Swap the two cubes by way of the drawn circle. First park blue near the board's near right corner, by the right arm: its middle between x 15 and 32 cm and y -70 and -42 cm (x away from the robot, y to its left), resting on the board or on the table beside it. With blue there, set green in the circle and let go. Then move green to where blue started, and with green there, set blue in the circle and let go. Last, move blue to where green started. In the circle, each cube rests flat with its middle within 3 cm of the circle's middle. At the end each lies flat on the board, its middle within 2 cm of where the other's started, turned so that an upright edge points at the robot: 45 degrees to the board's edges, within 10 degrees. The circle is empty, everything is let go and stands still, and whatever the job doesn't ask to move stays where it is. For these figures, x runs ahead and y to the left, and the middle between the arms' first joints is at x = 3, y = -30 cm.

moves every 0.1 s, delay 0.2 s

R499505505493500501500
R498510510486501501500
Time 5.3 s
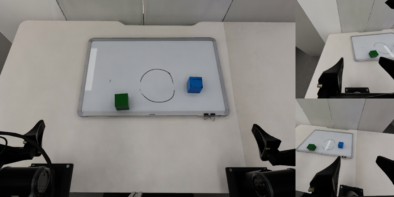C567 R575596275488556582599500514100 L431595278498556583600506498100

R495515518477502502500
R494517524471503501500
R490517532469504501500
R487516539468504500500
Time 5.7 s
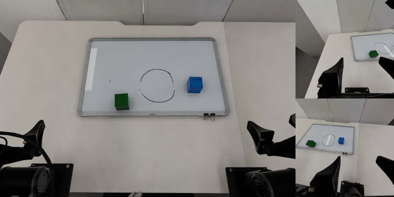C567 R574601280488574566599505513100 L431595278498556583600506498100

R481518551470506499500
R478520560472506496500
R473524564478506496486
R471527565482506495486
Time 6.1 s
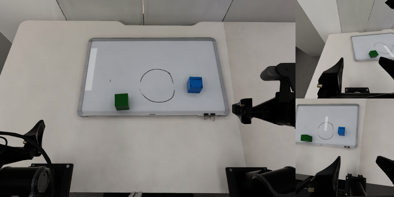C567 R569607292490592537599509506100 L431595278498556583600506498100

R469531564486506495493
R468534562489505496500
R468540557493504496500
R469545553495504497500
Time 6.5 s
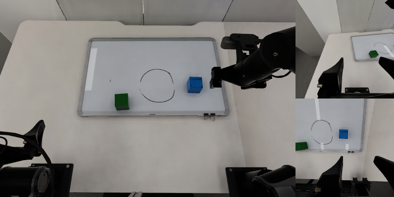C567 R558619315497599512600504497086 L431595278498556583600506498100

R474547542497503497500
R480546532498502498500
R489537518
R495528510
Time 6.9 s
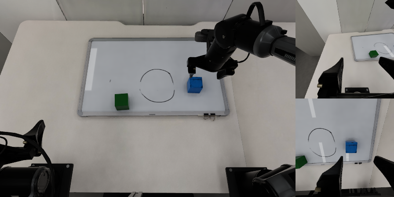C567 R550635329500600505600500493086 L431595278498556583600506498100

R498515506
R499508503
R500505500
R501504499
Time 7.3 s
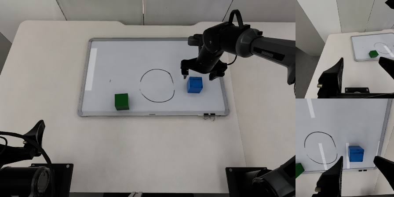C567 R548641332500600506600500493086 L431595278498556583600506498100

R501504499
R501504499
R501504499
R501504499
R501503499
R500502500
hold
